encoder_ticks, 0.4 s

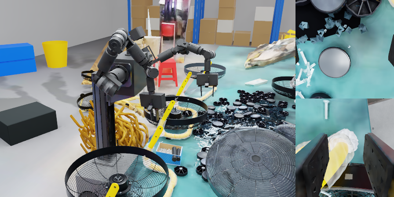R joints 55 78 104 114 -37 30 141, 340 -277 149, 13 1 -99, -96 27 -12, 28. L joints -30 70 52 -59 35 -68 -108, 592 272 146, 8 -17 -98, -100 -3 -8, 79. Torso joints 479. Base. Head 0 60. Camera 787 -1782 849, -29 89 -34, 95 31 0
2673,2939,3234,3348,1626,2393,3658,28,1706,2845,2641,1379,2450,1276,823,79,479,0,0,2048,2048,2734

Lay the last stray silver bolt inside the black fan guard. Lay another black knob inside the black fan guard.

2618,2924,3219,3309,1621,2394,3635,29,1731,2819,2646,1407,2433,1276,833,78,479,0,0,2048,2048,2733
